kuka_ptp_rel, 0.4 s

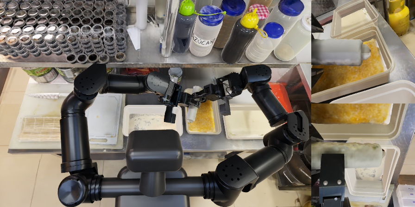R joints -66 -63 67 -79 21 -76 35, 415 -220 172, 0 70 -71, 0 71 70, 41. L joints 78 171 66 -91 -15 -19 -18, 384 -209 170, 0 -71 -71, 36 66 -66, 60. Camera -16 3 1067, 41 -2 -91, -1 -100 2

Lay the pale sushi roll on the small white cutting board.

R: GRIP(38.4)
L: PTP_REL {A1 3.24, A2 -0.04, A3 2.84, A4 1.40, A5 -2.11, A6 -1.03, A7 -2.41}
L: GRIP(51.9)
